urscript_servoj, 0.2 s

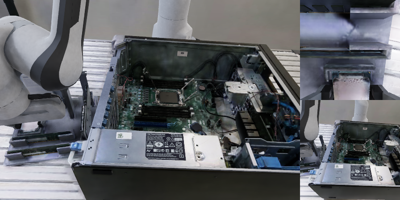R joints -4 42 -4 -109 -13 142 4, 576 -96 24, -17 -17 -97, 71 -70 0, 45. Camera 697 333 458, -62 -36 -70, -55 83 6
servoj([-0.0612, 0.7339, -0.0706, -1.9050, -0.2328, 2.4701, 0.0728])
rq_move(108)

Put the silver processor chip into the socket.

servoj([-0.0556, 0.6718, -0.0650, -1.9154, -0.2266, 2.4173, 0.0684])
rq_move(124)
